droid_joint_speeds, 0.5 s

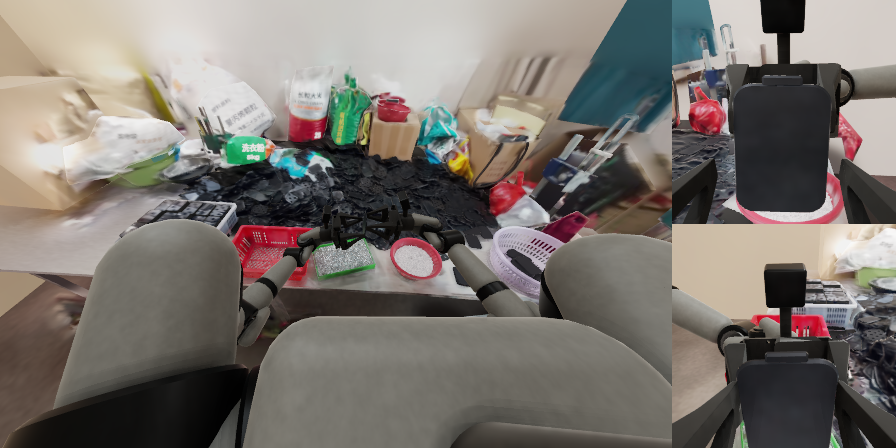R joints 1 32 -9 -102 28 -3 -77, 490 -46 249, 2 100 0, 100 -2 -1, 54. L joints -7 20 -25 -74 37 -27 -79, 493 -21 219, 0 -96 27, -100 0 -1, 72. Torso joints 678. Base. Camera 64 58 677, 70 0 -72, 0 -100 0

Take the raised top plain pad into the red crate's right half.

[0.00, 0.00, 0.00, 0.00, 0.00, 0.00, 0.00, 0.52, 0.00, -0.03, -0.02, 0.01, -0.02, 0.00, 0.01, 0.50, 0.000, 0.000, 0.000, 0.000]
